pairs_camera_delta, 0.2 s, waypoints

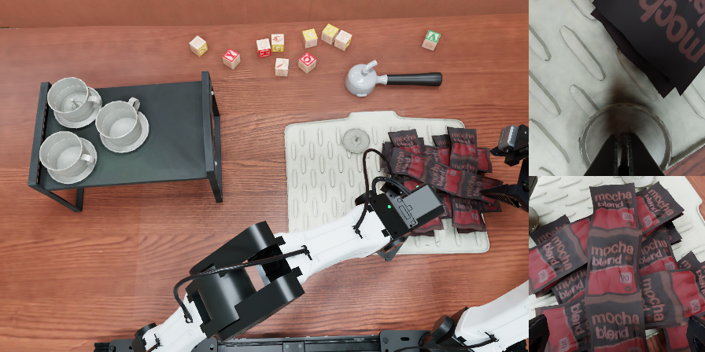R 421 -5 798, -57 5 82, 39 -86 33, 83. L 216 111 870, 17 15 97, 79 57 -22, 6. Camera 895, -3 -35 -94

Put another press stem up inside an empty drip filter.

R: position x=+0 y=+0 z=+0 rotation rx=+0.1 ry=+0.1 rz=+0.0 grip=-1 | L: position x=+7 y=-22 z=-42 rotation rx=+1.6 ry=+3.0 rz=-1.4 grip=-6
